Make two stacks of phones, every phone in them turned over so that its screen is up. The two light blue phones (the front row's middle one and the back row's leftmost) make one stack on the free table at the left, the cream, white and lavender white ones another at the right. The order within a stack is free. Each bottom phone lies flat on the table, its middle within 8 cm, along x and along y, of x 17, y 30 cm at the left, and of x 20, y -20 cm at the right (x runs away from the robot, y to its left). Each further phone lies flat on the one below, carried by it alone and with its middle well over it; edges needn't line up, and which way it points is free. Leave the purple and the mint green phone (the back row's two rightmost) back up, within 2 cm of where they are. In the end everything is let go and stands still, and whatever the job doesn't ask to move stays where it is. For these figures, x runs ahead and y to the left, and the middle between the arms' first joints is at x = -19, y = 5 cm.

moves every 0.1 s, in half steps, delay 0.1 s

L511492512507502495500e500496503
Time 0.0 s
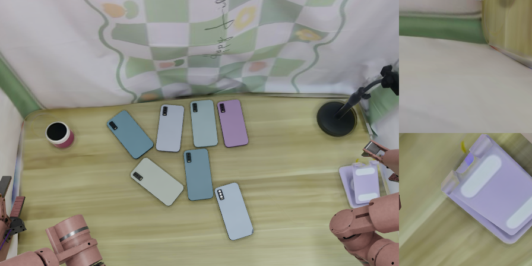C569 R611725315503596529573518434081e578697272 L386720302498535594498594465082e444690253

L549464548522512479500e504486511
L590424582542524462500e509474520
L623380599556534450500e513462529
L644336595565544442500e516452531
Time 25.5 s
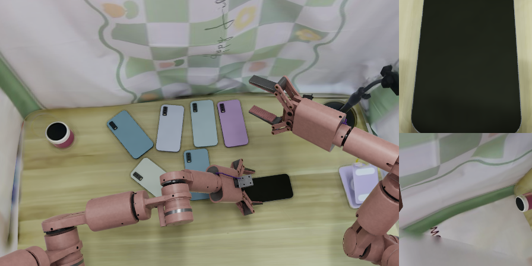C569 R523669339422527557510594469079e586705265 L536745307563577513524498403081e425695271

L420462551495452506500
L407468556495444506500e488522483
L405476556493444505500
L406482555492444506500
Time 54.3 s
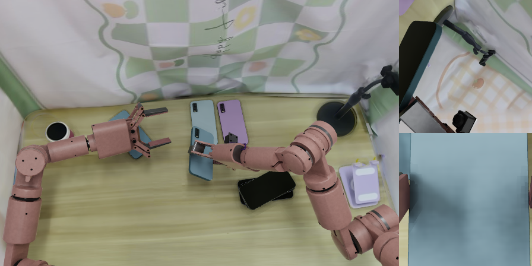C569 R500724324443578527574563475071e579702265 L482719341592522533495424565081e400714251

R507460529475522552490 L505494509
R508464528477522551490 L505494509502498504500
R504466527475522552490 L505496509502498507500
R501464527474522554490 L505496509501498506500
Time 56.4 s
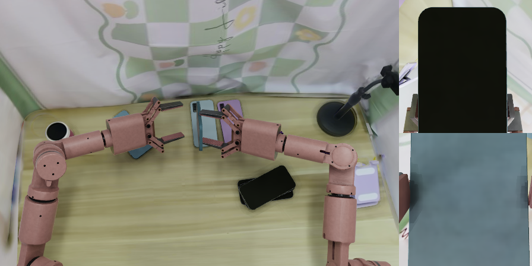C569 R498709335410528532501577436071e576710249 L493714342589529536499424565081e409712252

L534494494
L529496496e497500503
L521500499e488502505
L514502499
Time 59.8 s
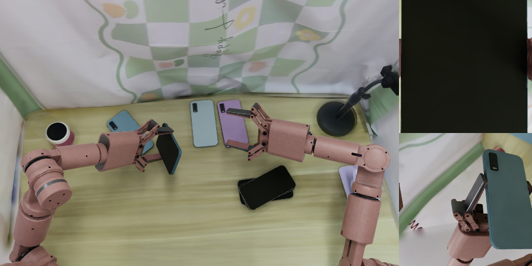C569 R513703333410528533501577437079e584713251 L475722326558574534541438567071e406709261

R510490500 L437530448500502557490
R504492501501502498500 L438534449499502558490
R502492501 L439538448499502558490
R498492499 L439544448500502557490
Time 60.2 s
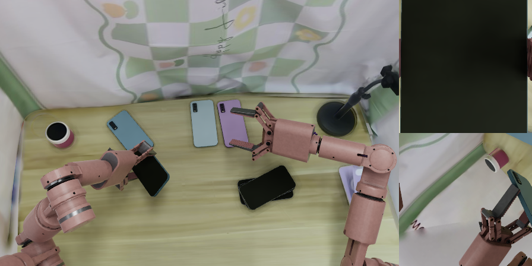C569 R515702333410528534501578437079e585713251 L460730314520593532564463567071e411705267

R498492499 L441550449499504558490
R497492500 L450556454497502551490
R496492502502502501500 L459558461499502543490
R497496500 L467554471500502531490
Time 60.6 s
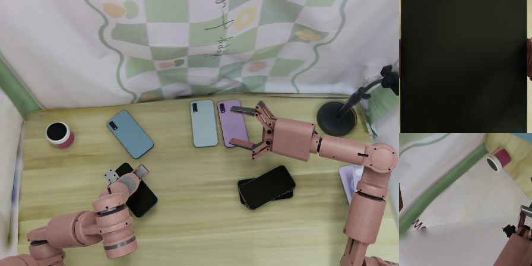C569 R514699333410528535500578438079e585713252 L449742304484594531574491566071e415704266

R497498500 L478548479499500520490
L487538487498500512490
L492530494499500507490e504516473
L495524496e506516471
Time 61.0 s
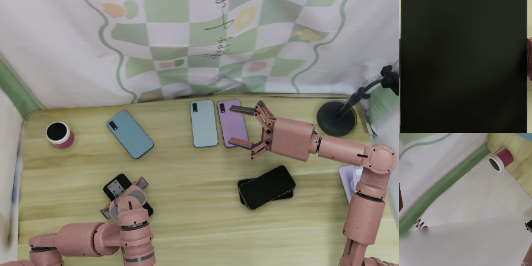C569 R514700333411528535500578437079e584713251 L445751301473591531575500566071e415707263

R498500499 L497520495
L497512497
L498506499
L500502500499500502514e507506485
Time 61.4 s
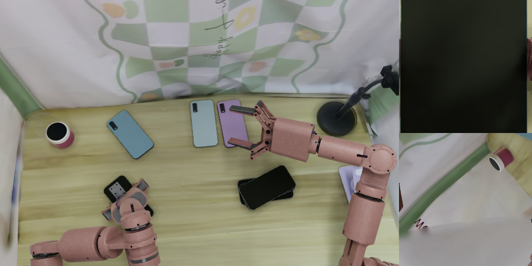C569 R514699333411528535500578437079e584713251 L446753301473591530575500566071e415709259

L500502500499500502512e509506486
L500502500500500500510
hold
hold
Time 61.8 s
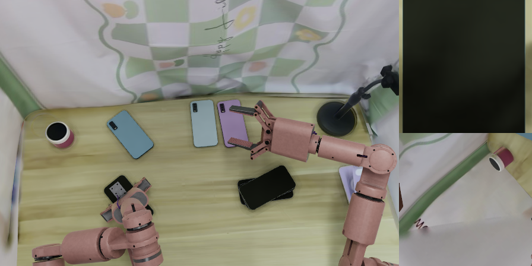C569 R514699333410528535500578437079e584713251 L446754301473591530575501566081e416709258

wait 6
L500494500
L500490500
L501474508
L500458516
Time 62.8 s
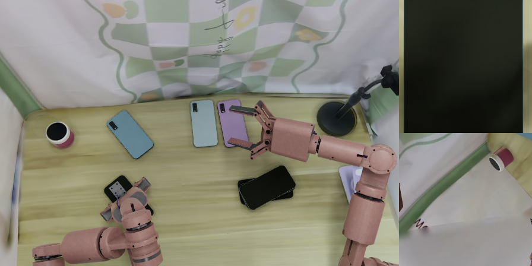C569 R514699333410528535500578437079e584713251 L445751301473591530575501566081e417707260

L507444552500500497500e527468530
L512436583498500496500e528450551
L513446607497500495500
L513458629497502495500
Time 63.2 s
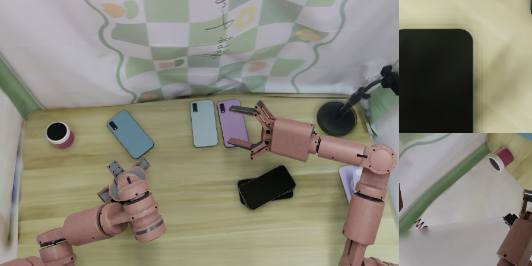C569 R514699333410528535500578437079e584713251 L448740317475593528576500565081e421698269

L511474623
L511490610498498496500
L506502572
L499508536
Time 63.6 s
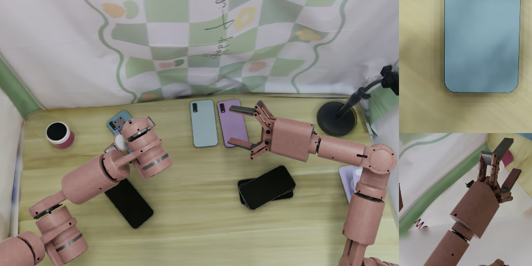C569 R514699333411528535500578437079e584713251 L449737340477594527575499566081e422686280

L500508516
hold
hold
hold
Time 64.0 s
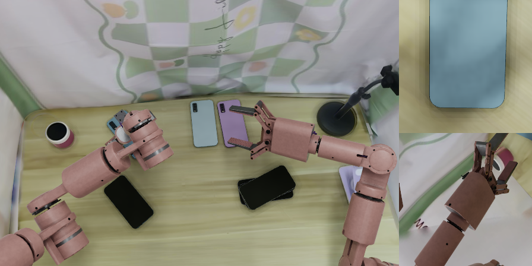C569 R514699333411528535500578437079e584713251 L450738341478594527576499566081e422684282

L495506506
L490514512498502499500
L484530520
L480542528499502502500
L482542522
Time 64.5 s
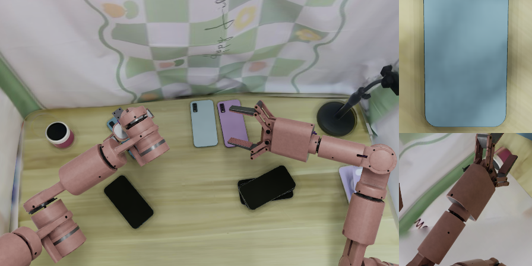C569 R514699333410528535500578437079e584713251 L447744346478594526577500564081e420684282

L486538517
L491532511
L493528505
L496522502
